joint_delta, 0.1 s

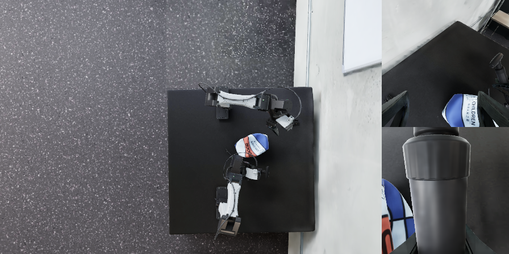R joints 79 79 45 -40 48 75, 173 -81 120, 76 3 -65, -2 -100 -8, 27. L joints -8 66 72 -48 42 20, 284 158 324, 46 -73 -50, -78 -60 16, 72. Camera -175 213 2014, -1 -3 -100, 100 0 -1

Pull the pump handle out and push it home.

R475498428697675338473 L433521448642618502494
